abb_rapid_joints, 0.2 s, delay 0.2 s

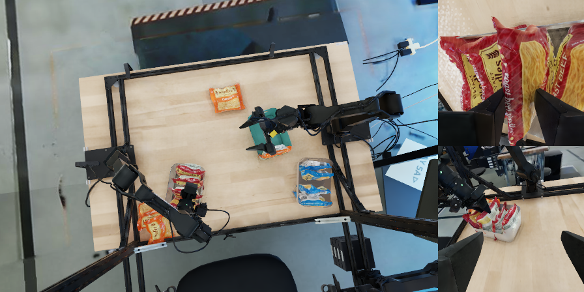R joints -2 71 47 2 -11 7, -18 -54 252, -16 91 -37, 98 10 -18, 79. L joints -46 118 92 -84 -22 -26, -182 197 104, 49 -5 -87, -78 41 -47, 26. Camera -209 74 1448, 15 -2 -99, -15 -99 0
T_ROB_R: MoveAbsJ [-2.4,71.1,47.1,1.9,-11.2,6.7], vmax, fine, tool0;
T_ROB_R: g_MoveTo 78.8;
T_ROB_L: MoveAbsJ [-45.7,117.9,92.4,-84.5,-22.4,-25.8], vmax, fine, tool0;
T_ROB_L: g_MoveTo 25.9;

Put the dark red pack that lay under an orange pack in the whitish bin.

T_ROB_R: g_MoveTo 79.7;
T_ROB_L: MoveAbsJ [-45.8,118.4,91.4,-82.9,-22.5,-25.8], vmax, fine, tool0;
T_ROB_L: g_MoveTo 42.8;
